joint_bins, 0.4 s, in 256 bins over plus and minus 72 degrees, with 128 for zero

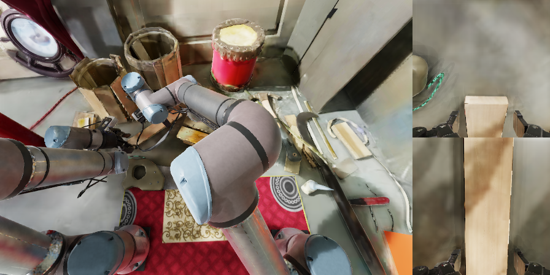R joints 128 -43 71 -119 -99 87, 549 236 15, 12 -13 -98, 75 66 0, 72. L joints 97 -73 143 -180 -116 52, 430 369 22, 36 -41 -84, 75 66 0, 73. Camera 76 7 764, 45 2 -89, 1 -100 -1

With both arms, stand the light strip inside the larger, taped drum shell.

128 128 128 128 129 128 57 128 128 128 128 128 128 68
